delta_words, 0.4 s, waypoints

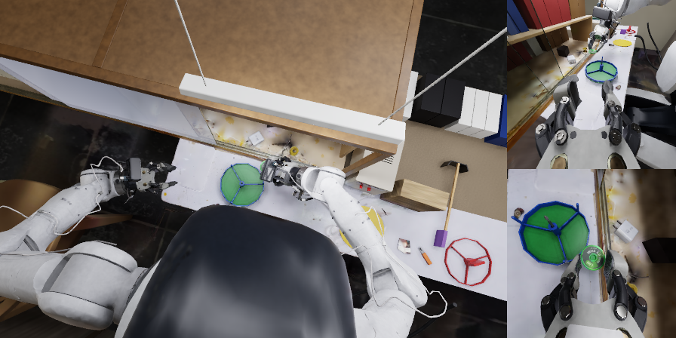R 52 963 178, -70 63 34, 32 -16 94, 43. L -261 896 138, 98 8 16, 16 0 -99, 39. Camera 1027, 0 98 18, 100 0 0

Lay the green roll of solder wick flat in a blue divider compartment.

R left 68 near 7 tipaway 1 ccw 22 close 43 L right 0 open 1
